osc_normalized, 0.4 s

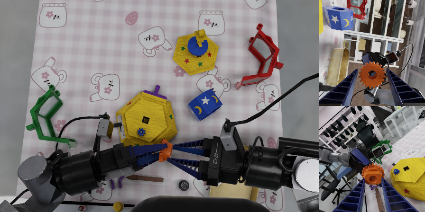R 232 -13 151, 17 98 -11, 80 -20 -56, 35. L 240 7 150, 34 -94 4, 15 10 98, 62. Camera 162 15 968, 21 1 -98, 3 -100 0

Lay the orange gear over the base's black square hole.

[0.000, 0.000, 0.000, 0.000, 0.000, 0.000, 1.00, -0.017, 0.044, -0.001, -0.002, 0.004, 0.001, -0.23]
